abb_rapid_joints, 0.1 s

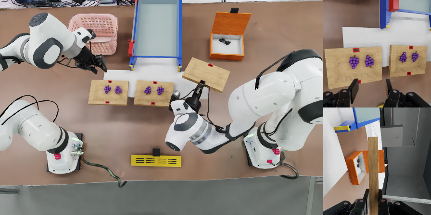R joints 71 4 25 -137 -58 80 58, 206 -189 286, 87 -43 -22, 20 -10 97, 17. L joints -45 -47 9 -157 -11 122 -28, 264 278 336, -2 -34 -94, -5 -94 34, 51. Camera -304 -4 1267, 38 1 -93, -2 -100 -1
T_ROB_R: MoveAbsJ [71.0,4.3,24.6,-137.1,-57.5,80.2,58.3], vmax, fine, tool0;
T_ROB_R: g_MoveTo 16.7;
T_ROB_L: MoveAbsJ [-44.9,-47.0,8.5,-156.9,-11.4,121.8,-28.3], vmax, fine, tool0;
T_ROB_L: g_MoveTo 51.1;

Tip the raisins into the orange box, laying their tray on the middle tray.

T_ROB_R: MoveAbsJ [75.8,6.1,28.5,-140.5,-62.2,77.0,63.3], vmax, fine, tool0;
T_ROB_R: g_MoveTo 0.0;
